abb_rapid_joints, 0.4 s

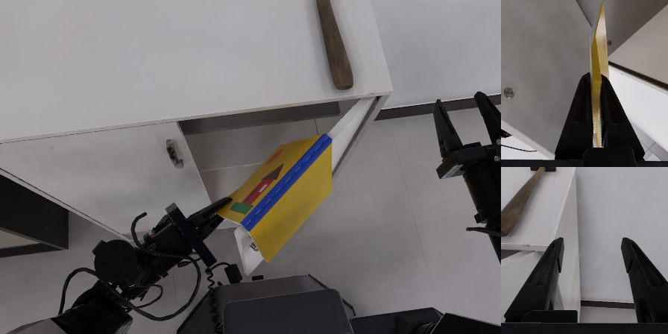R joints 40 69 -84 13 -36 -3, 305 -253 56, 99 7 -9, 7 -100 0, 49. L joints -43 83 -27 -62 -17 -141, 263 49 -138, 51 -86 0, 75 44 50, 5. Camera 105 30 544, 30 -4 -95, -13 -99 0
T_ROB_R: MoveAbsJ [39.9,69.1,-83.7,13.2,-36.3,-2.9], vmax, fine, tool0;
T_ROB_R: g_MoveTo 48.8;
T_ROB_L: MoveAbsJ [-43.0,83.1,-26.8,-62.2,-16.8,-140.8], vmax, fine, tool0;
T_ROB_L: g_MoveTo 5.2;

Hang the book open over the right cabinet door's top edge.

T_ROB_R: g_MoveTo 50.2;
T_ROB_L: MoveAbsJ [-43.1,82.9,-27.3,-60.5,-16.3,-140.4], vmax, fine, tool0;
T_ROB_L: g_MoveTo 0.0;
